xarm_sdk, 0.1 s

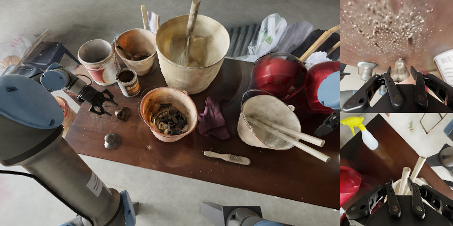R 340 -551 258, -20 -15 -97, -58 81 0, 45. L 526 296 44, -30 -69 -66, 91 -41 0, 60. Camera 151 1 790, 43 -1 -90, 0 -100 0
right.set_servo_cartesian([339.7, -550.9, 258.0, -179.7, -14.2, -144.5])
right.set_gripper_position(441)
left.set_servo_cartesian([526.5, 296.1, 43.8, 179.6, 48.6, 65.8])
left.set_gripper_position(577)

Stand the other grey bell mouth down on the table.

right.set_servo_cartesian([339.6, -551.0, 257.9, -179.8, -14.3, -144.5])
right.set_gripper_position(445)
left.set_servo_cartesian([521.2, 285.0, 33.5, 179.7, 48.6, 66.4])
left.set_gripper_position(581)
